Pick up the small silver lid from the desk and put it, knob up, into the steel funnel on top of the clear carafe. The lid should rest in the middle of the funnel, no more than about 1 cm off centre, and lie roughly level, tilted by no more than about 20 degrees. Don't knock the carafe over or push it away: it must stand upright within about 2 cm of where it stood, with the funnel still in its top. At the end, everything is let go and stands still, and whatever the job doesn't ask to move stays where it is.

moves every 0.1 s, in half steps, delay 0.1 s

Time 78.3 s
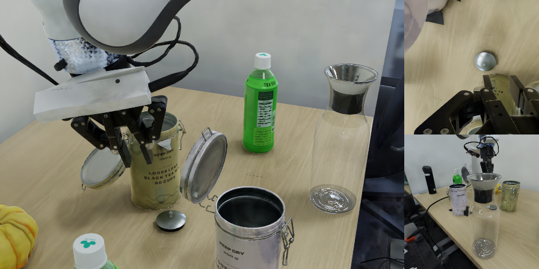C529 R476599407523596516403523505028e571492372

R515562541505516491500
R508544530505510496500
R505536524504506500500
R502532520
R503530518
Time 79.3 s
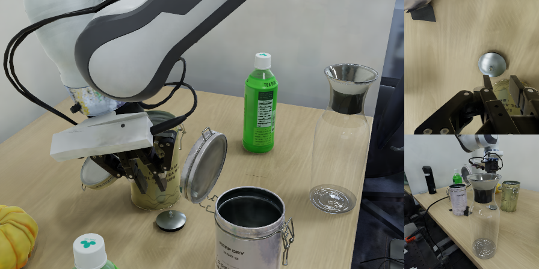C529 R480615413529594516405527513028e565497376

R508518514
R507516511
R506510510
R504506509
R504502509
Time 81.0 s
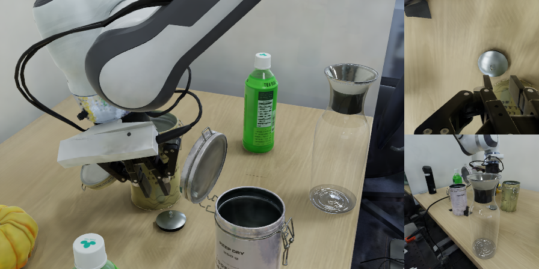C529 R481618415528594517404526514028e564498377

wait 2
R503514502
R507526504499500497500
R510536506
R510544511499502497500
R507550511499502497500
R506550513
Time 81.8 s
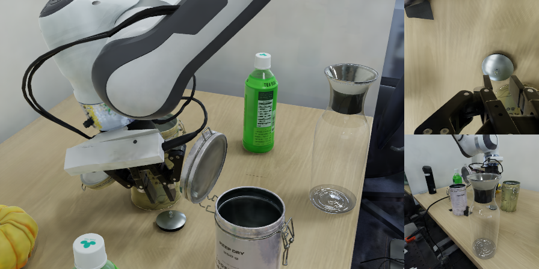C529 R483621415529594516405527514028e564498377

R503542511499502497500
R501536510
R498530511
R498530511
R498530511499502497500
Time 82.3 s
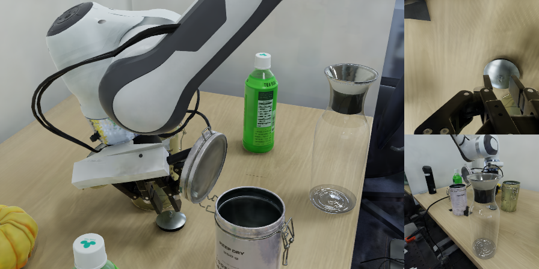C529 R485626416530594516405528514028e563500378

R498526511
R497524510
R495524509
R493520508
R493516508
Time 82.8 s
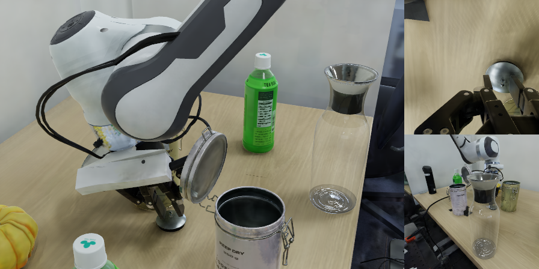C529 R486629416531594515406529514028e562500379

R493514508
R492512509
R492512509
R492512509
R493512508
R492508507
R491504504
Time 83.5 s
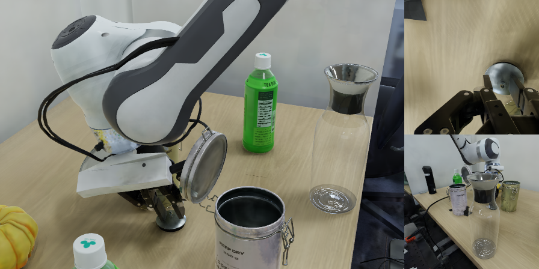C529 R486631417532594515406529515028e561501379

R495504501
hold
hold
hold
R504500498
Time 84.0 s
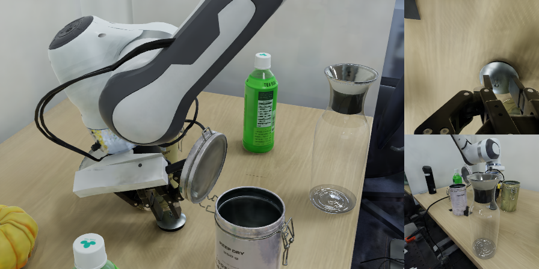C529 R485631418531594515405529515028e560502380

R504500498
R504500498
R504500498
R504500498
R504500498
R504500498
R504500498
R504500498
R505500499
R504500498
R504500498
R504500498500500500472
R503500499500500500472
R503500499500500500476
R500500500500500500486
R498500499501500503494
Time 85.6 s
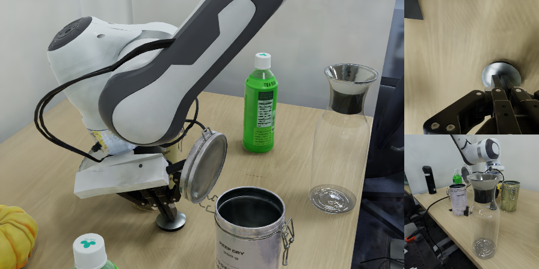C529 R485631417532593516406530515006e560502380

R498500499499500502494
R498500499499500502494
R498500499
R497500501
R498500499
R497500501
R496486500
R492472498
R487438495
R482406492
R482362487
R486332485
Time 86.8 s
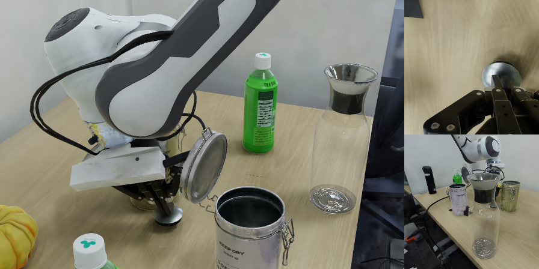C529 R484626418531594516406529516006e562500379

R497316485
R503360488
R509362489
R525362494
R534348497
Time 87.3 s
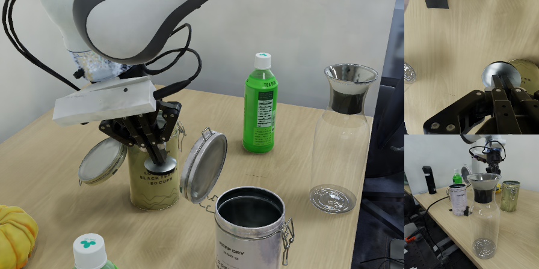C529 R482601417531594517405528517006e570493373

R554338504
R571336509
R595348516
R613360520
R616392519
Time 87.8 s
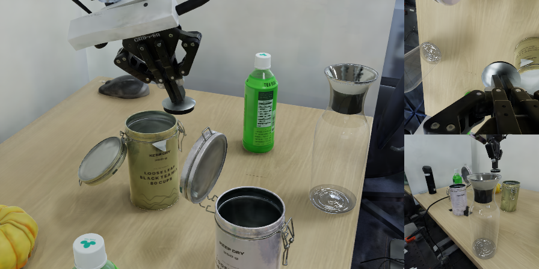C529 R492575420531593517406529517006e581487369

R616418515
R610436511
R585454501
R585462501
R590464504
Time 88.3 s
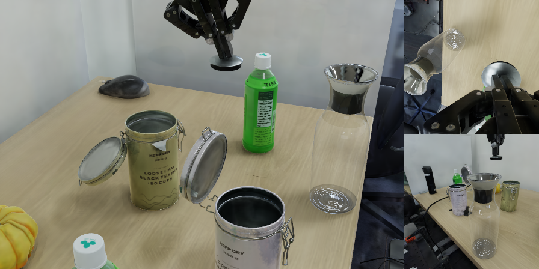C529 R508562425531593517406529517006e595482363

R602462508
R587466507
R591468507
R594472509
R604474512
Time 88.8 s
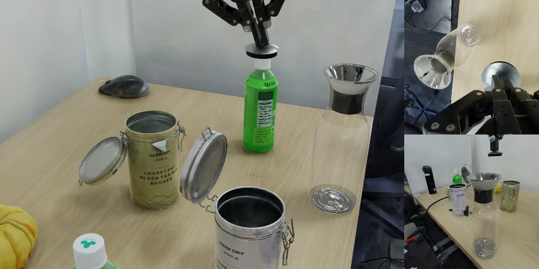C529 R522559428531594515406529517006e604480359

R587476509
R591478511
R594482513
R598486518
R585488517
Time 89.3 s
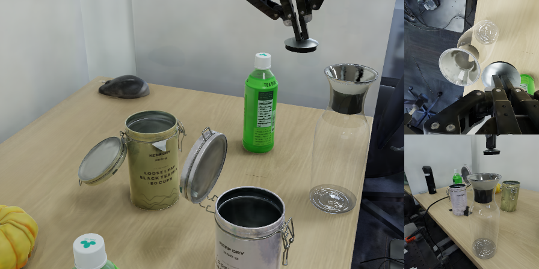C529 R537558431532594513406530517006e614480355

R573496515503494502494
R560500512503494502494
R551504511503494502494
R546504513504494500494
R539500513504494500494
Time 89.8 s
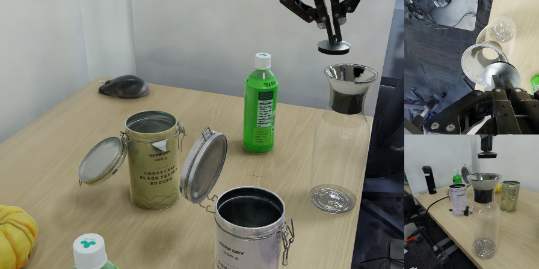C529 R548559432532594513406530517006e621481351

R532498512505494503494
R528496512505494503494
R528494512503494502494
R528492512503494502494
R525492512503494502494
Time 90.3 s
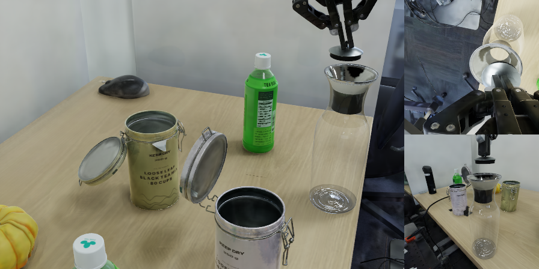C529 R553562433532594513406530517006e624481349

R520490514503496502494
R515488511503496502494
R510486511504494500494
R507486511504494500494
R507484511504494500494
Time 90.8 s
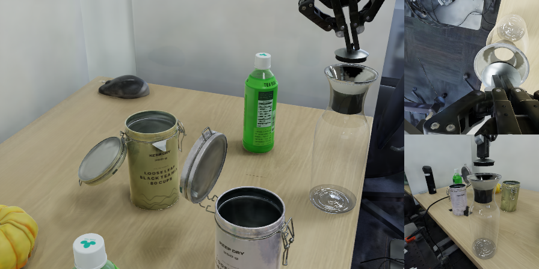C529 R555563433532594513406530517006e625482348

R507484511503494502494
R507486508
R504490505
R502494501
hold
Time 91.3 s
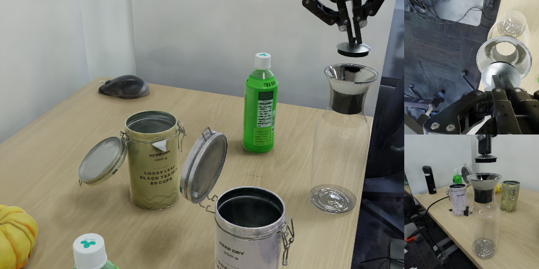C529 R556561435531594515405529515006e626482347

hold
hold
hold
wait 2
R501524498
R501544494
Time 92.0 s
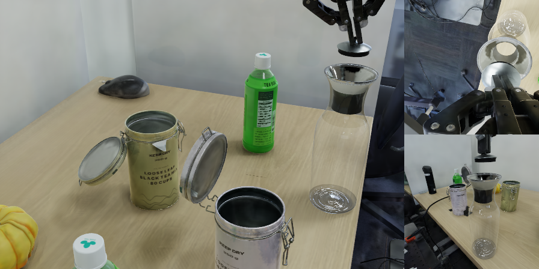C529 R556561434531594516405529514006e626482347

R501546494
R503548495
R501542498
R500538500
R497532501
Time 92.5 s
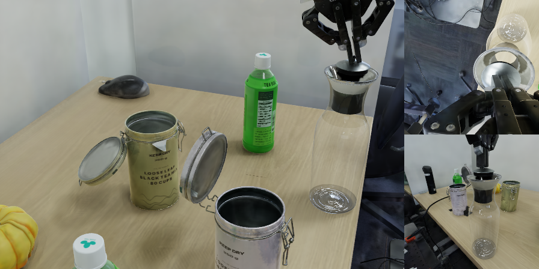C529 R556568433531594515405529513006e626482347

R497528501503506499494
R497520501503506499494
R497518501503506499494
R497518501
R497518501
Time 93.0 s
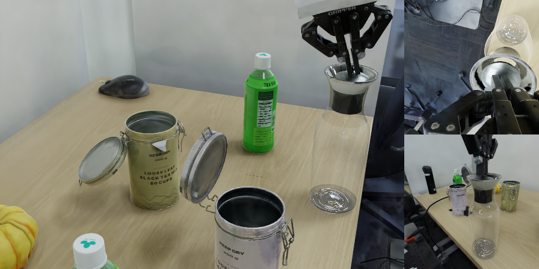C529 R557573433531594516405529513006e625482347

R497516501
R496514502
R496510502
R496508502
R496506502
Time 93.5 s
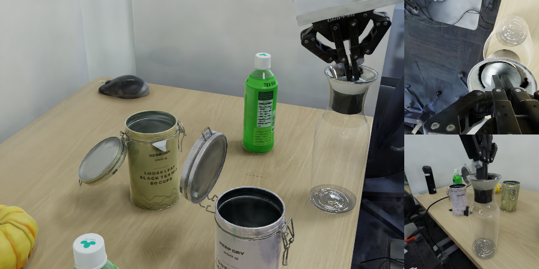C529 R556575433531594516405529513006e625482347

R499504502
hold
hold
hold
hold
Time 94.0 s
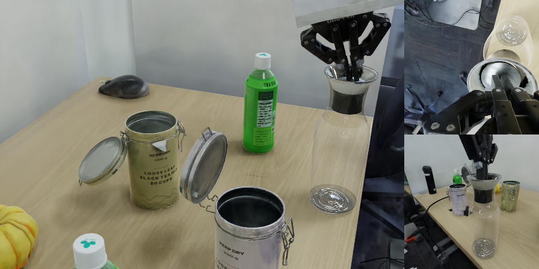C529 R557575433531594516405529514006e625482347

hold
hold
hold
hold
R497498501498500499514
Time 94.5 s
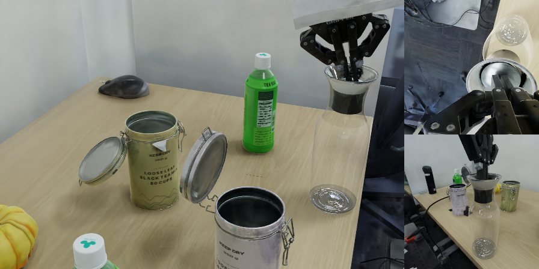C529 R556576434531594516406529516006e624482348

R497498501498500499510
R497498501498500499509
hold
hold
hold
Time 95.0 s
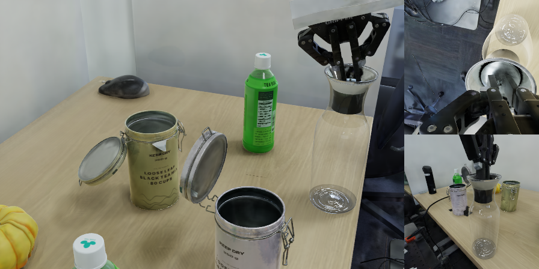C529 R556576434532594516406529516015e624482348

hold
R502498497
R503498495
R503498495
R503484495
R503468495
R500434496
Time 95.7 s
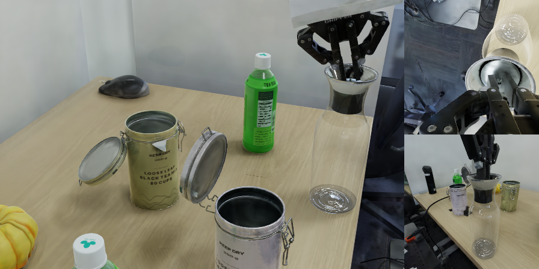C529 R556575434532593516406530516015e624482348

R500404496
R501382494498498503540
R501372491498496503540
R499408490498496503540
R498446487498496503540
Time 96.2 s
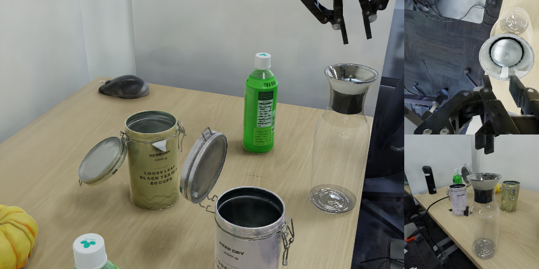C529 R556557435533593516406530517033e626482347

R497482489496498502540
R497498489497498501540
R497502489497498501531
R497502489497498501522
R499502490497498501513
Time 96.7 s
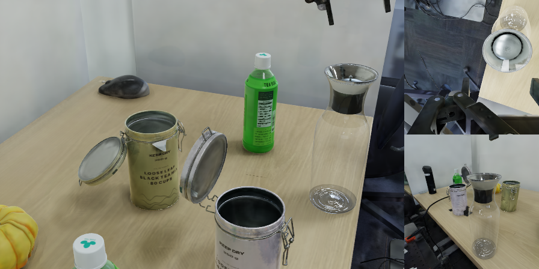C529 R556553434532593516406529516079e627482346

R501502494
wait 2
R504500500
R504500500
R504500500
hold
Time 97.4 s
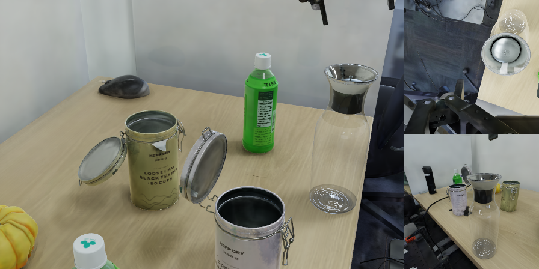C529 R556553434532594516406529515087e627482346

hold
hold
hold
hold
hold
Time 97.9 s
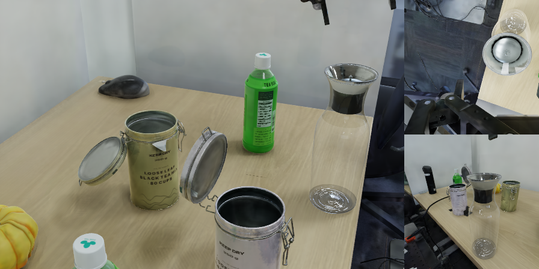C529 R556553433531594516406529515087e627482346

hold
hold
hold
hold
hold
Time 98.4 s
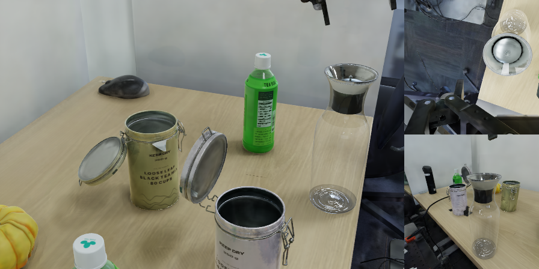C529 R556553433532594516406529515087e627482346

hold
hold
hold
hold
hold
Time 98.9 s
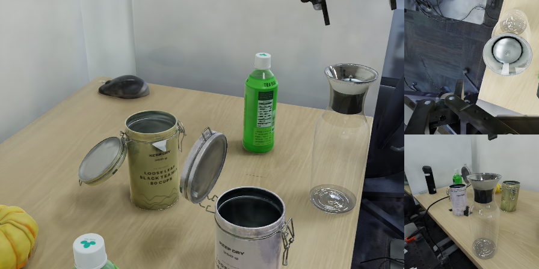C529 R556553433532594516406529515087e627482346

hold
hold
hold
hold
hold
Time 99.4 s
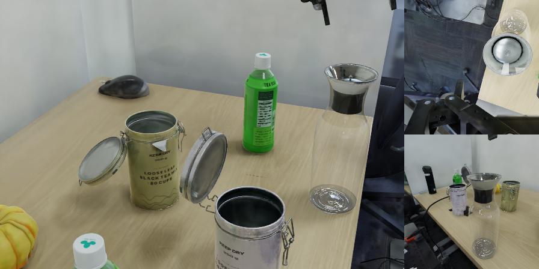C529 R556553433532594516406529515087e627482346

done
